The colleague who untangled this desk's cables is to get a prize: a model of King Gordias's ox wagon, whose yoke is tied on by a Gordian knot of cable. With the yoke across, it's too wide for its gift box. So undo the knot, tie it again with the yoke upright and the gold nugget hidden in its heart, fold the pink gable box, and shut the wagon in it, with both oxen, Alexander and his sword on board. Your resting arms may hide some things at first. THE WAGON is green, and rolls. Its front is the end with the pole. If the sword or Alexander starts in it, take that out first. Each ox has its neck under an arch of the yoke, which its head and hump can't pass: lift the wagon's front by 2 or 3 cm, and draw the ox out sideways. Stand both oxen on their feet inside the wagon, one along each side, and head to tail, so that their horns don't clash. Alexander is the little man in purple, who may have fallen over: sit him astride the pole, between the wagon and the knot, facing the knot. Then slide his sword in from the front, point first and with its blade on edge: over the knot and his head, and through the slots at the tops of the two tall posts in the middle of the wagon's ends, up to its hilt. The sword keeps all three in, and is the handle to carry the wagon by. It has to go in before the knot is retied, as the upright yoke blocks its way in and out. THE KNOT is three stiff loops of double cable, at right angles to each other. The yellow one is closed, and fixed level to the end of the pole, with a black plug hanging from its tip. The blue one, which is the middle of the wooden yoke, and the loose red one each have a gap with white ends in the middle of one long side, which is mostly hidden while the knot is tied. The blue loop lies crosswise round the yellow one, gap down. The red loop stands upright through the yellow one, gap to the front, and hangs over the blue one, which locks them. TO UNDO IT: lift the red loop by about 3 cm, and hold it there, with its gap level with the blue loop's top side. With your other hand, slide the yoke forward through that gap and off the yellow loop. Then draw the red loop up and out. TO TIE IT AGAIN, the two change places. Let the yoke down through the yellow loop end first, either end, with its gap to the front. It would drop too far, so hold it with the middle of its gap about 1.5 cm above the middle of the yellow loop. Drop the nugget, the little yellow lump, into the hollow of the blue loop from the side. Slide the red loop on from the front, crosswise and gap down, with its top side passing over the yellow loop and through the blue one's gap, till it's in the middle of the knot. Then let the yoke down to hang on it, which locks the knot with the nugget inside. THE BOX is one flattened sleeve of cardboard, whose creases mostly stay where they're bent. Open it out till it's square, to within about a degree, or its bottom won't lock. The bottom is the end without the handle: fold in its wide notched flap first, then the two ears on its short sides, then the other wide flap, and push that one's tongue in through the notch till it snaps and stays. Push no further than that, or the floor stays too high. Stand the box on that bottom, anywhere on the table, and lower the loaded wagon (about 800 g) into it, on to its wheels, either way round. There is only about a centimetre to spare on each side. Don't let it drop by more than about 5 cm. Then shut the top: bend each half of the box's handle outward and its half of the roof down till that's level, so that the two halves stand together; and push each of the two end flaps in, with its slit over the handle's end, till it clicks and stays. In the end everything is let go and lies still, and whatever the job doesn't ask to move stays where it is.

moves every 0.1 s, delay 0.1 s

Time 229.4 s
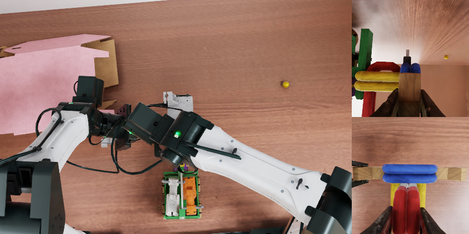C571 R500689302501595533600498501024 L486701312584555504496500600016

hold
L499501503
L499501505499500500500
L499501505
L500500503
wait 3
R500494500
R501487500
